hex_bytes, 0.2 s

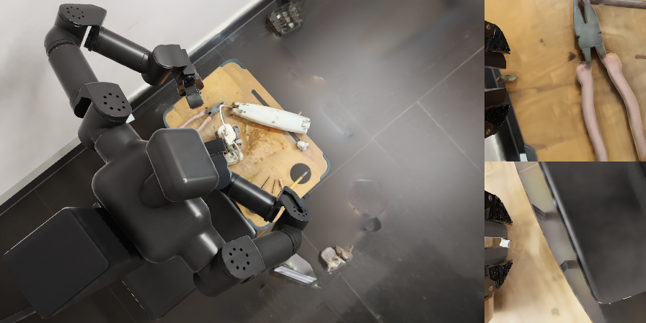R -92 1410 183, 0 100 0, -30 0 95, 10. L -187 1424 450, 0 100 -1, -93 -1 -37, 22. Camera 1460, 0 99 12, 100 0 0

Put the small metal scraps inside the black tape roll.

7FE7FF803800800800FFF800800800800800800BF0
